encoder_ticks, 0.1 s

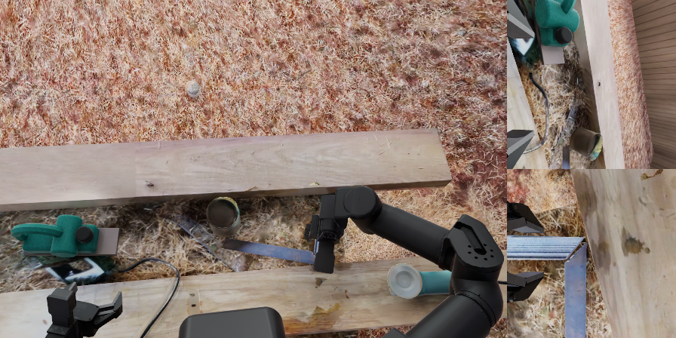R joints -70 -57 96 -101 32 -25 63, 374 -234 51, 2 0 -100, 24 97 0, 53. L joints 53 7 43 -159 21 48 -33, 256 330 198, 79 -22 -57, -26 -97 1, 107. Camera 46 -43 1264, 42 -1 -91, -7 -100 -2
1251,1399,3138,903,2407,1760,2765,53,2650,2132,2532,240,2289,2590,1673,107

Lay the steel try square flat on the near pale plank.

1254,1394,3140,909,2404,1755,2762,54,2650,2132,2532,240,2289,2590,1673,107
